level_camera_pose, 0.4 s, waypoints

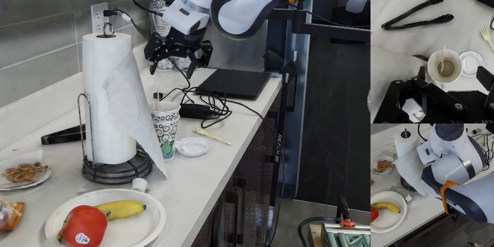R -37 282 1061, -33 86 39, 92 20 32, 89. Camera 502, 0 36 93, 100 0 0
R491571515467586539592520532089

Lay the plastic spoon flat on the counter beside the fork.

R491572518469586540590514541089
